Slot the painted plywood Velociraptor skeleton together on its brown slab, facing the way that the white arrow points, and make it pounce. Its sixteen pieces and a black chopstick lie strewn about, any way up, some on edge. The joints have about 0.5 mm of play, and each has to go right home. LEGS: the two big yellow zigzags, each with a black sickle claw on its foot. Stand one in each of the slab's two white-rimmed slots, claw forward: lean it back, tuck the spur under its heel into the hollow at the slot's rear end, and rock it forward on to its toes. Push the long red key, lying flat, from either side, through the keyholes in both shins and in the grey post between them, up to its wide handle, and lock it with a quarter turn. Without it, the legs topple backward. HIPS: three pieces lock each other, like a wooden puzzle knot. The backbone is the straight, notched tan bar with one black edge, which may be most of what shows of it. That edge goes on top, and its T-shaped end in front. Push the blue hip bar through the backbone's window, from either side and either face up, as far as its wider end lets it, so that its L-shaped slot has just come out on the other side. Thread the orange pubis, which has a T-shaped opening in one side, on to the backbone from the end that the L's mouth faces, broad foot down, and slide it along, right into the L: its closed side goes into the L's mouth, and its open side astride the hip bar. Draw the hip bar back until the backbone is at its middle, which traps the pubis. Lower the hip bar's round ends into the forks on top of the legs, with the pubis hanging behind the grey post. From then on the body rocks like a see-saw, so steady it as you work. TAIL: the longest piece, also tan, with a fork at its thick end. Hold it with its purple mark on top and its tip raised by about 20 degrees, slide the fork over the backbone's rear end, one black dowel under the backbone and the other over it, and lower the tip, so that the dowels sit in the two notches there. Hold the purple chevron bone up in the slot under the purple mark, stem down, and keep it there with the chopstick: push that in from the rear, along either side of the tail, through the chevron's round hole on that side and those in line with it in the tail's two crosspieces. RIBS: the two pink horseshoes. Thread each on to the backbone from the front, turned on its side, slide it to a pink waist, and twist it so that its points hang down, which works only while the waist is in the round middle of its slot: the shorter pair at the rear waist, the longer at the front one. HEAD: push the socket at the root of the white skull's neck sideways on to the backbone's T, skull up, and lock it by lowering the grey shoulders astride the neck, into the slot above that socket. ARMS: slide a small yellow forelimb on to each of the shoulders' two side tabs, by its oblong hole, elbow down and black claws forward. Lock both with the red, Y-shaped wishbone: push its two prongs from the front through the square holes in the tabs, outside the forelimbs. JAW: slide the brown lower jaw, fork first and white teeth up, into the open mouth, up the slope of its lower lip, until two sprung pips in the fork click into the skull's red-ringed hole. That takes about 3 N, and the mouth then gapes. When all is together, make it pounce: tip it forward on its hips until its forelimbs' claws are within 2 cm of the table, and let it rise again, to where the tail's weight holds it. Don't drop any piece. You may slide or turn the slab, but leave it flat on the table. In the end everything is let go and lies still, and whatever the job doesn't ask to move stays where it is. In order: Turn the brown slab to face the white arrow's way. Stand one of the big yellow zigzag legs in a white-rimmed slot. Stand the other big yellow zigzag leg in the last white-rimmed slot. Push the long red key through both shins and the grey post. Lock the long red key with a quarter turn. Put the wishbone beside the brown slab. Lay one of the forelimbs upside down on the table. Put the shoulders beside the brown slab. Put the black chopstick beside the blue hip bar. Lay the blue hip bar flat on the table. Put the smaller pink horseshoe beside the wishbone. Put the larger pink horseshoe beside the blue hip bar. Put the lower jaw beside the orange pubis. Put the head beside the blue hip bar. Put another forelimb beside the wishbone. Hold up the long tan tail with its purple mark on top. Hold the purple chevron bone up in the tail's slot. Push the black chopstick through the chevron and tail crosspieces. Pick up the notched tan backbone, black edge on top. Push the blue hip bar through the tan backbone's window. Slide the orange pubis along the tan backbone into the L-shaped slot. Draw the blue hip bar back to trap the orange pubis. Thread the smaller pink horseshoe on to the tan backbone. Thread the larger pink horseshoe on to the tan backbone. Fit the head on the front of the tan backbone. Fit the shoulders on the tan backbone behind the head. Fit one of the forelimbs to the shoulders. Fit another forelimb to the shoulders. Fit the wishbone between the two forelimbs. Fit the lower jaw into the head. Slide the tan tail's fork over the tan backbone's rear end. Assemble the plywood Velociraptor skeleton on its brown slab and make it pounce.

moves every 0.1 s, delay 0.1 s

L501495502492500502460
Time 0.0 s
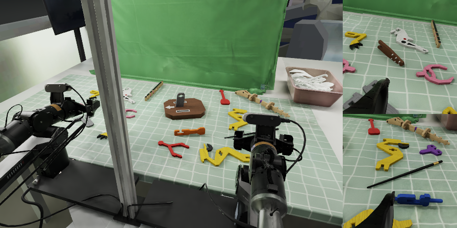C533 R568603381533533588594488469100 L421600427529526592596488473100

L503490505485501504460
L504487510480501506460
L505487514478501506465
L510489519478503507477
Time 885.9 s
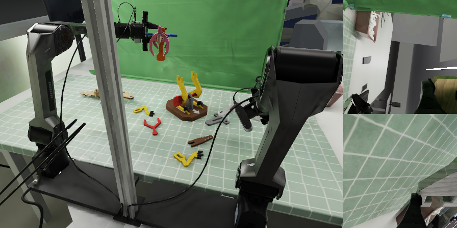C533 R580605420529565570462440571056 L494549478598507519505401511023

R478464533516493506490
R476463532516492507490
R475462531516492508490
R475462529516492508490
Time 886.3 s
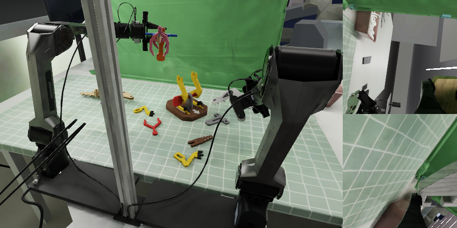C533 R573597430518556581461429558056 L494549478598507519505401511023

R473461527515492508490
R471460525515491508490
R472461523514491508490
R470461521514490509490
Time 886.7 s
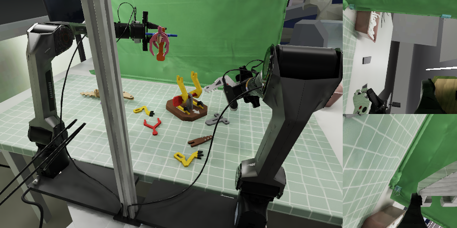C533 R565588437506546589463418545056 L494549478598507519505401511023

R467460519513489509490
R468462517512489509490
R466461514512488509490
R464461512512487510490
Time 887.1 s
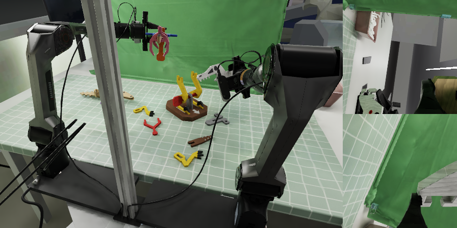C533 R555579443493536593467411531056 L494549478598507519505401511023

R467463510511488509490
R465462508510487510490
R463462506509486510490
R466464504508487509490
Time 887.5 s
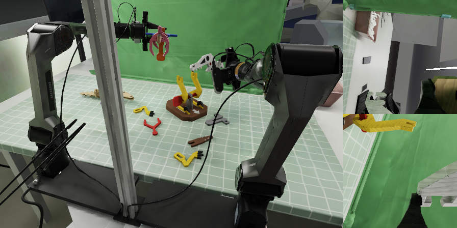C533 R545571446477526594474406520056 L494549478598507519505401511023

R464464501507486510490
R463464499507485510490
R466467498506487509490
R464467495506485509490
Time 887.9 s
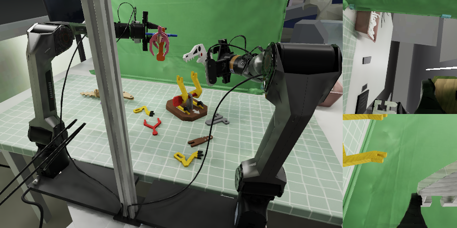C533 R534563446461518590482402511056 L494549478598507519505401511023

R463466493505484510490
R467469493505486509490
R465469490504485508490
R464469487503483508490
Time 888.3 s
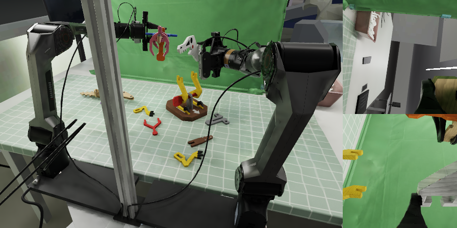C533 R523557444446511584490401506056 L494549478598507519505401511023

R469472488503485507490
R467472484502484507490
R466472482501483507490
R471474484501485507490
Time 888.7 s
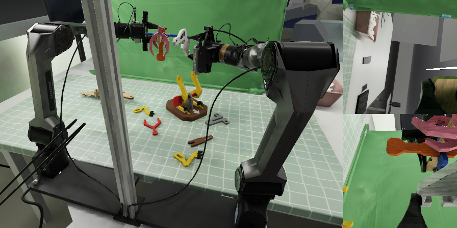C533 R513551441433506574497400505056 L494549478598507519505401511023

R474476483501486506490
R477479483501487505490
R479480484501488504490
R482481485501489503490
